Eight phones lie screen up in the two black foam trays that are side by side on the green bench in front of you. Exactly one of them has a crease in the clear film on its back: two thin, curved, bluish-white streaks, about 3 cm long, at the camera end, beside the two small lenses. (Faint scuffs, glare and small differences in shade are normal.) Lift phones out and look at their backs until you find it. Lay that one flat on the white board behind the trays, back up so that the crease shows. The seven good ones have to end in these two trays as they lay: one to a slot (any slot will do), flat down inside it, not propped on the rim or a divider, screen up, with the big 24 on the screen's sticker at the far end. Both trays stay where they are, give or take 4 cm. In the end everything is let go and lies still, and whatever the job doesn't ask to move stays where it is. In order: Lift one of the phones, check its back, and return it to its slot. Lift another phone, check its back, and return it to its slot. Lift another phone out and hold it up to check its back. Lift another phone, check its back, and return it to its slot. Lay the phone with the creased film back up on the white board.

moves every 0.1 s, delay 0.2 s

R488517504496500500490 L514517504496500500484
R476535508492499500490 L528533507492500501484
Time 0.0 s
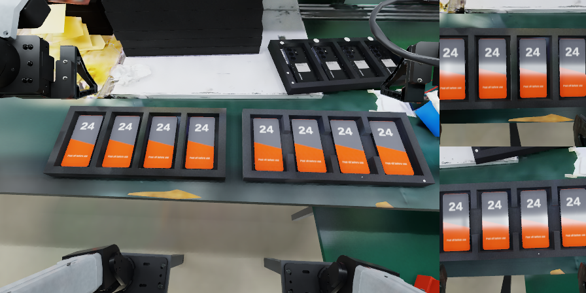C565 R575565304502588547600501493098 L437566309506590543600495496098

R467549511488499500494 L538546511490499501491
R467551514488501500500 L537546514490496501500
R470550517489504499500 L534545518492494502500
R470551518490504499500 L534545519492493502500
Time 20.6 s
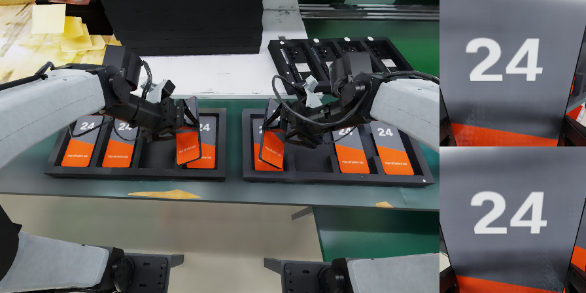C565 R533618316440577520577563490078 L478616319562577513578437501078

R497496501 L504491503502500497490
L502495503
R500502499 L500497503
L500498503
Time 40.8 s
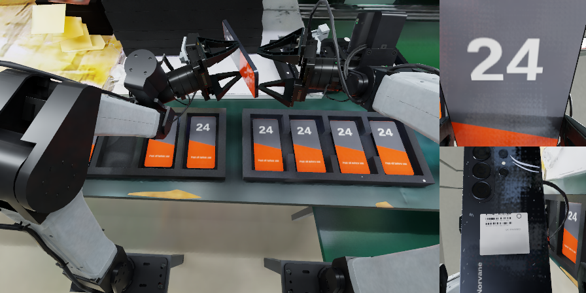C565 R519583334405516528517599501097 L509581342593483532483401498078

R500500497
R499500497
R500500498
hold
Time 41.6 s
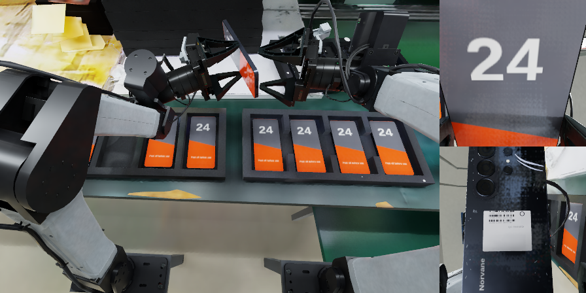C565 R519583333405516527517599502097 L509581342593483532483401498078

hold
R500498501
R500498501
R500498501
R500498501
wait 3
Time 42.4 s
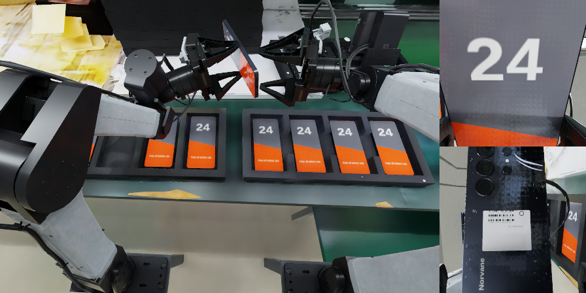C565 R519583333405516527517599502097 L509581342593483532483401498078

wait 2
R499498500
R497497500500500501500
R492498501
R488500503
R490502503
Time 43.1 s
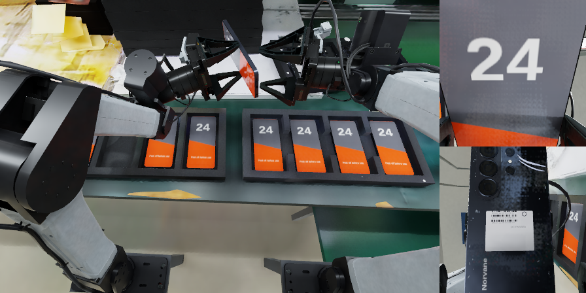C565 R519582333405515528517599503097 L509581342593483532483401498078

R491505501
R495507501
R497509502
R497509501
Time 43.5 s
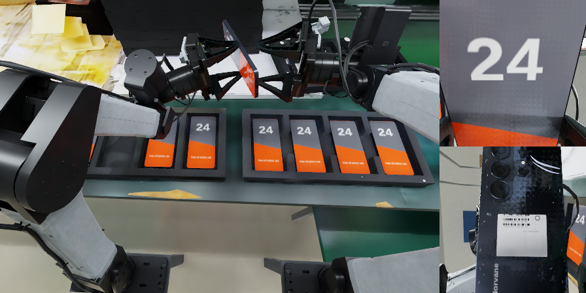C565 R518580334405514527515599505097 L509581342593483532483401498078

R493510502
R490510502
R489509503
R491508504
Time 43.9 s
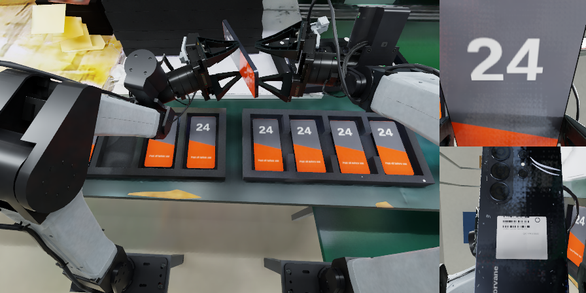C565 R517580334405514527516599504097 L509581342593483532483401498078

R492509505
R492510505
R493511504
R496512504
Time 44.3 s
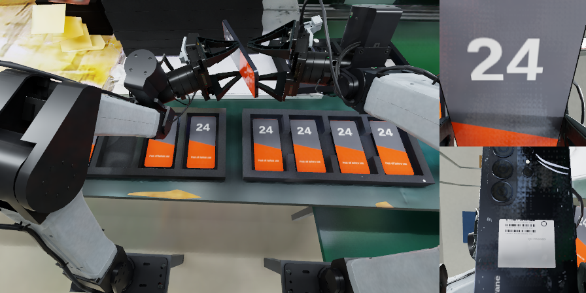C565 R514580334405514528516599505097 L509581342593483532483401498078

R497513503
R497513502
R497513502497500500500
R497513502497500500500
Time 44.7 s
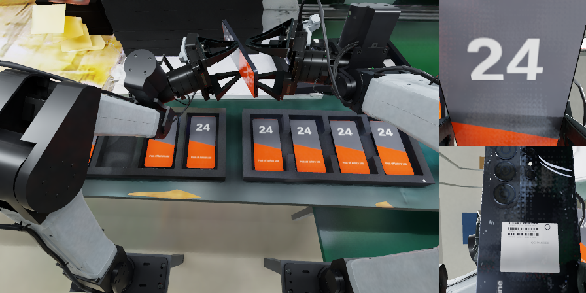C565 R513579335405514528516599506097 L509581342593483532483401498078

R497512502497500500500
R498510501497500499500
R498507500497500500500
R501502500
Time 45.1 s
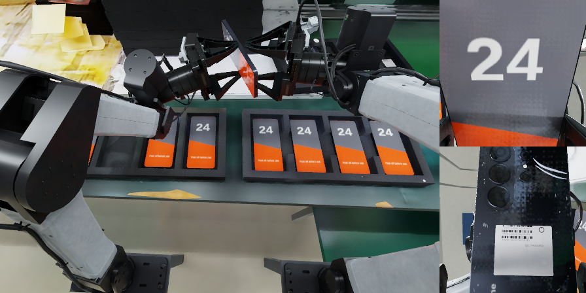C565 R512582335405514528516599505097 L509581342593483532483401498078

R503499500
R503498501
R503497501
R502497501
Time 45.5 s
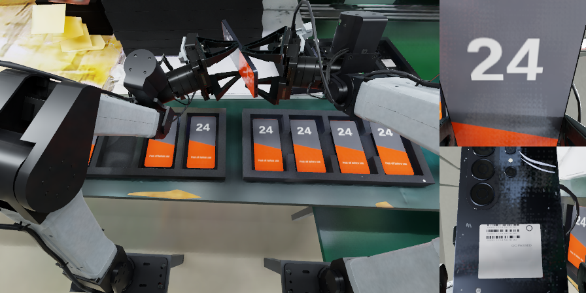C565 R512583335405515527516599502097 L509581342593483532483401498078

R501497500
R500497500
R500497500
R500497500
R500497500
R500498500
R500498500
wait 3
R500499500500500500470
R500499500500500500470
R500499500500500500484
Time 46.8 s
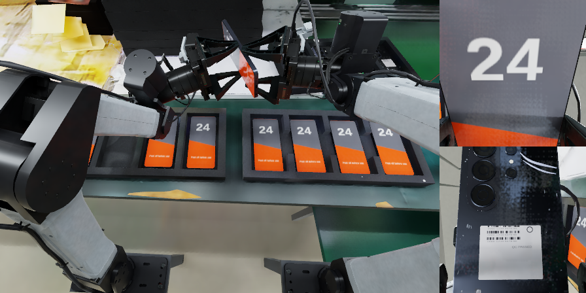C565 R512583335405514528516599502090 L509581342593483532483401498078

R500499500500500500490
R500498500501500500490
R500499500500500500490
L500500500500500500520
L500500500500500500520
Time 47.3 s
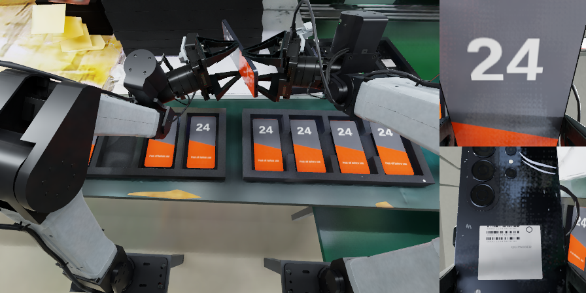C565 R512583335405514528516599502078 L509581342593483532483402498078

L500501500500500500514
R500497499 L501504501
R500497499 L501505501
R500497499 L500505501
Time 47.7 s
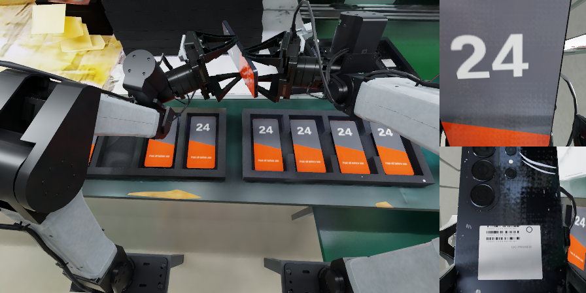C565 R512584335405515528516599501078 L509579341593482532482402495097

R511500508503500495490 L478508494497500502500
R523502516503501490490 L455512486497499503500
R521509523505502483490 L449509482498499511500
R513522524505503478490 L453501482500500518500
R503538519501504474490 L468496481501502525500
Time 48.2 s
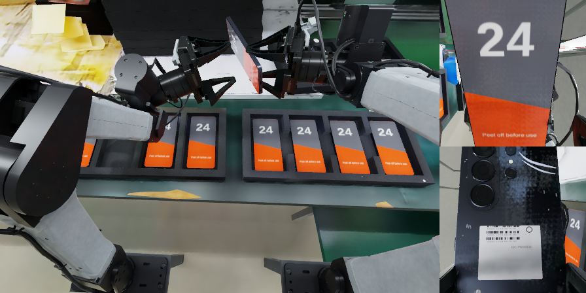C565 R514583337406518529519598502078 L505581340593483532483401497097

R499545517499504472490 L473504481499503528500
R498543519500504471490 L473517484494503530500
R500538521502504471490 L468526486490501531500
R502536523504505471490 L464527482489500532500
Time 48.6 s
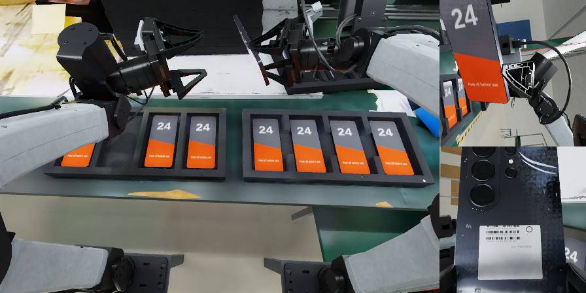C565 R518588346415539536543590506078 L490572336593499536504401487097

R503535523504505471490 L461521475491500534500
R503535524504505471490 L459514471493500535500
R503533526504506470490 L458512468493500536500
R504533526504506470490 L458514467492501536500
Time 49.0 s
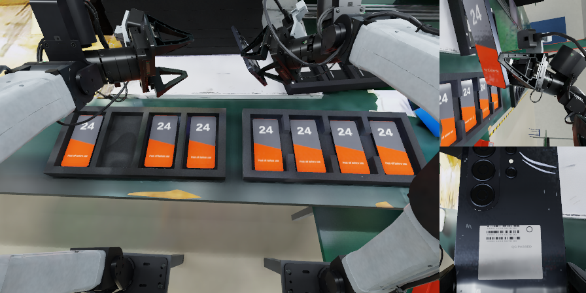C565 R518596352430559541566575506078 L482574337590523538528405490097

R505532527504506470490 L461516466491501535500
R506531527505506470490 L465518467490501532500
R507531527505506470490 L465517469490500530500
R508530527505507470490 L464512472491500530500
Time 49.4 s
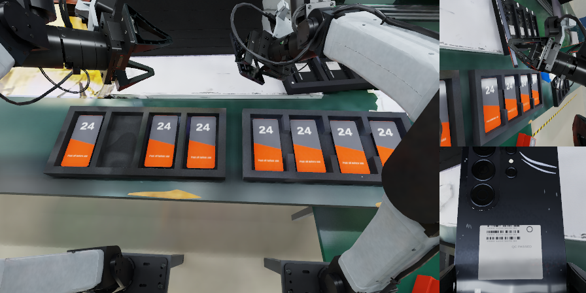C565 R518604359451573547584554505078 L470572332576550542559420490097

R508529527505507469490 L462508474493499530500
R508529528505507469490 L462506476494499529500
R509529528505507469490 L461506476494498529500
R510535530504507474490 L461504476494498529500
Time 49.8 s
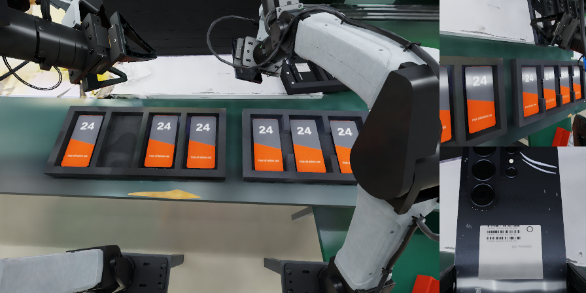C565 R519612366474582551596529502078 L460572327557571542580440492097

R511541531504506478490 L461502477494498529500
R512545530502505484490 L471503481494499521500
R511544530502504489490 L481505485494499513500
R507527523503502493490 L490507489494500506500
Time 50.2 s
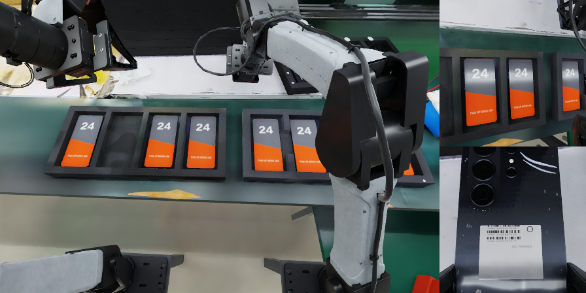C565 R519623374494584554600508499078 L450571324535584543593464494097

R505511517505502496490 L494506491495500503500
R503498512505501497490 L496504492496500501500
R503495512506502497490 L497504493496500501500
R503502510505502497490 L498503494497500500500
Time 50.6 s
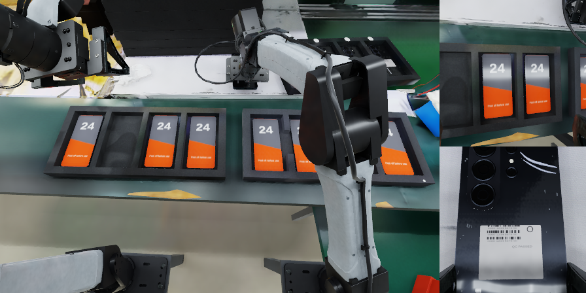C565 R520633377498585552600502499078 L447572322528587541596472495097

R503509510504502497490 L499502497
R503514508503502498490
R503520505
R503521502
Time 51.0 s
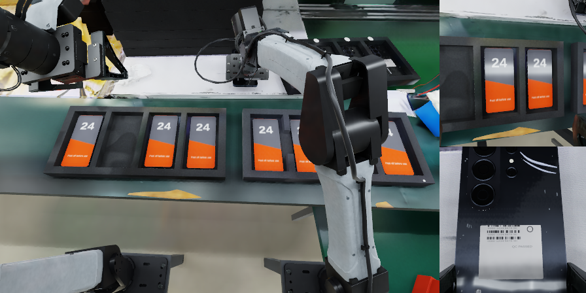C565 R520632380499583555600502499078 L446573320527588539596473496097

R504520500
R504518499499501497490
R504516499499501497490
R504515499499501497520
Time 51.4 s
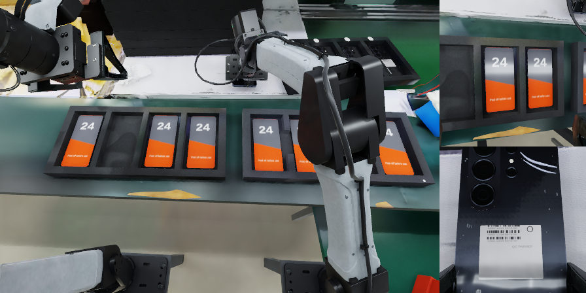C565 R520633381499583556600503499078 L446573320527588539596473496097

R504515499499501497520
R503514498498501498515
R503515494496500498500
R502513492495500499500
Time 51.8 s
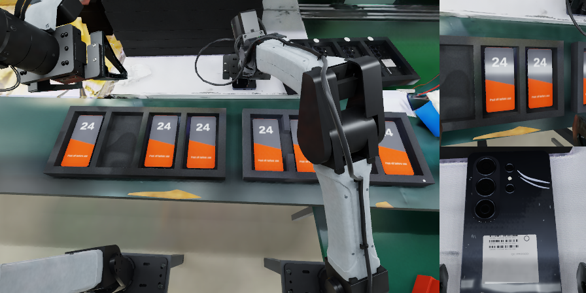C565 R520633382500581559600502498096 L446573320527588539596473496097

R501508493496500499500
R501491493
R501478492
R501464489
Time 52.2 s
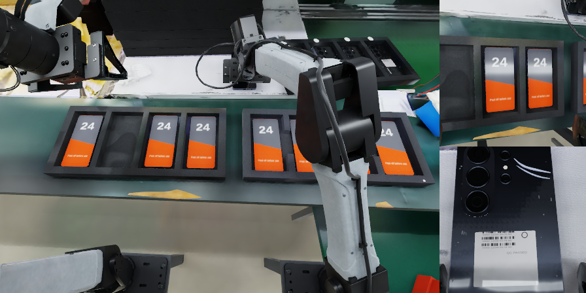C565 R521637382501582558600500497097 L446573320527588539596473496097

R501452485
R500440473
R498429465503500502500
R496425458504500502500
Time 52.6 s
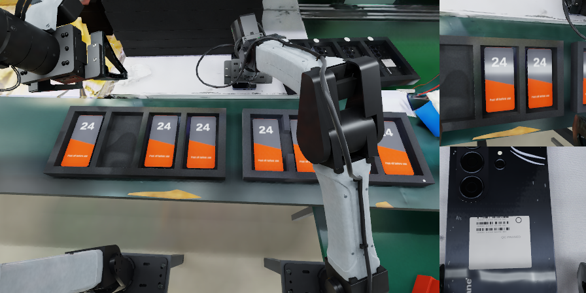C565 R522635378503585553600498497097 L446573320527588539596472496097

R494427455504500503500
R494434456504501502500
R496442453502501502500
R498458466
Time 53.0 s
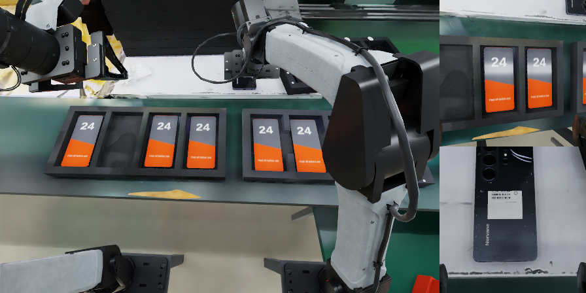C565 R521617366502584555600498499097 L446573320527588539596472496097

R500471480
R502482491
R502489493
R501488494
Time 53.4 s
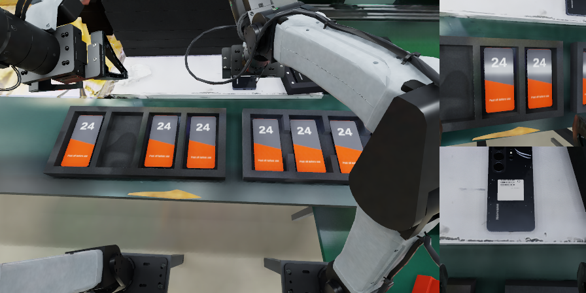C565 R520607358501583556600499499097 L446573320527588539596472495097

R501487495
R500486496
R500487498
R499490499
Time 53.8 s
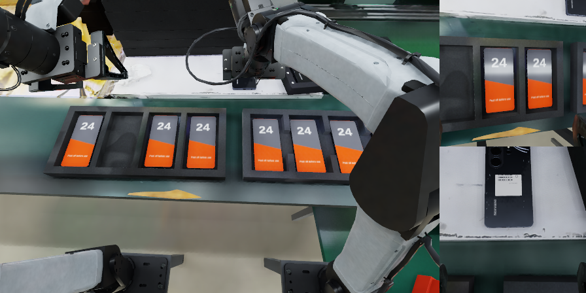C565 R520607357502584554600499498097 L446573320527588539596472495097

R499496500
hold
hold
hold
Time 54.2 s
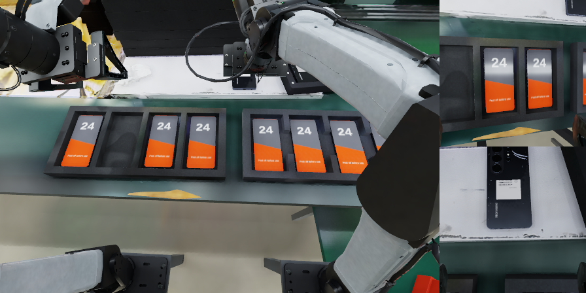C565 R521604356501583556600500497097 L446573320527588539596472495097

hold
hold
hold
hold
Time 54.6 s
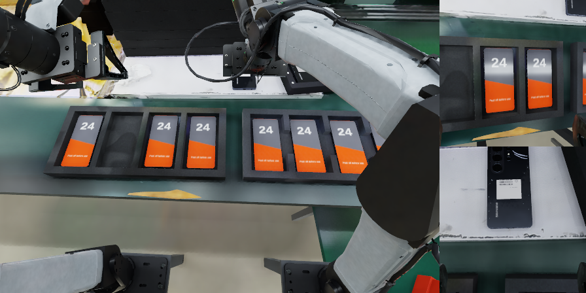C565 R520604356501583556600500497097 L446573320527588539596472495097

hold
hold
hold
hold
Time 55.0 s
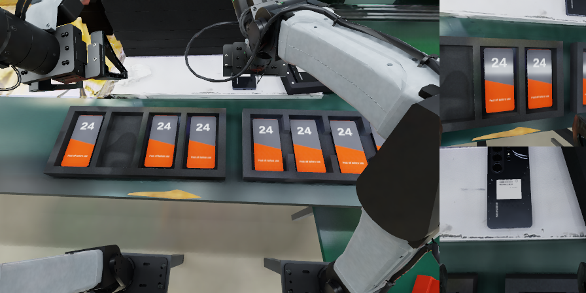C565 R520604356501583556600500497097 L446573320527588539596472495097

hold
hold
hold
hold
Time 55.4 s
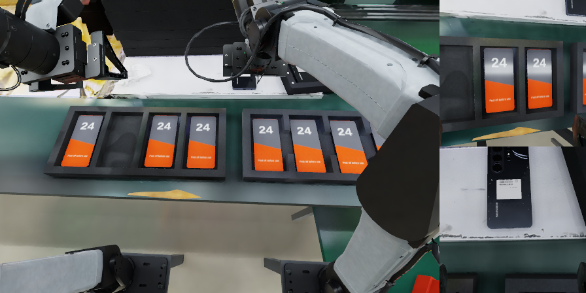C565 R520604356501583556600500497097 L446573320527588539596472495097

done
